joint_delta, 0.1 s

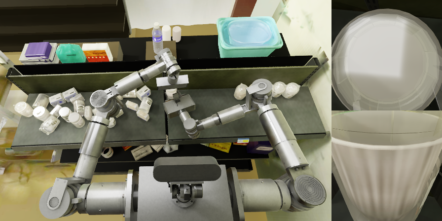R joints -7 97 -17 -95 4 81 103, 559 19 107, 91 33 -24, 34 -94 1, 61. L joints -9 104 -6 -50 104 -91 112, 561 20 149, 34 3 -94, 9 -100 1, 63. Camera -47 39 1086, 45 1 -89, -2 -100 -2

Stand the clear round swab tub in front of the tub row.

R500500500500500500500494 L500500500500500500500517
